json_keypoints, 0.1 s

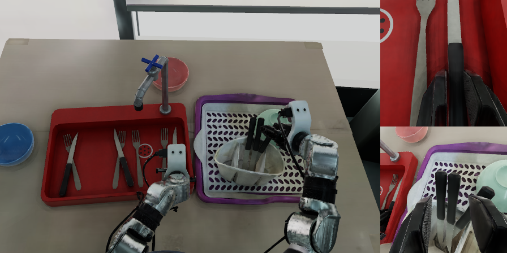R 434 -250 195, 71 37 -60, 26 -93 -27, 37. L 412 -16 19, 69 2 -72, 2 -100 0, 16. Camera 12 2 885, 52 -6 -85, -3 -100 6
{"right": {"points": [348.8, -294.5, 266.1, 427.0, -223.7, 202.3, 441.6, -276.3, 187.0]}, "left": {"points": [328.6, -18.1, 105.2, 412.2, -34.2, 18.7, 411.4, 1.7, 18.6]}}

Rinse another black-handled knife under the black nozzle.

{"right": {"points": [350.5, -290.4, 266.3, 427.7, -218.5, 202.2, 443.3, -271.8, 187.2]}, "left": {"points": [328.3, -17.7, 102.9, 410.9, -25.3, 15.7, 410.4, -5.3, 15.8]}}
